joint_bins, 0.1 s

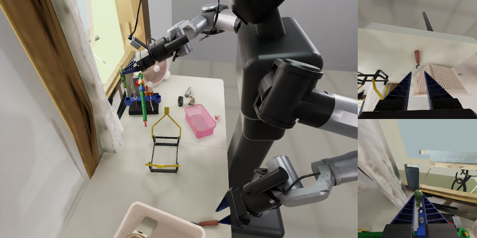R joints -62 -66 55 -121 -20 53 -16, 551 -119 324, 88 29 -38, 29 -95 -5, 19. L joints 71 22 13 -144 38 37 -88, 96 363 84, 47 8 -88, -18 98 -1, 36. Camera 215 637 828, 8 -70 -71, -99 -12 1

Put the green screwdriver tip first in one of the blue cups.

126 130 131 132 128 129 124 0 128 128 128 128 128 128 128 92
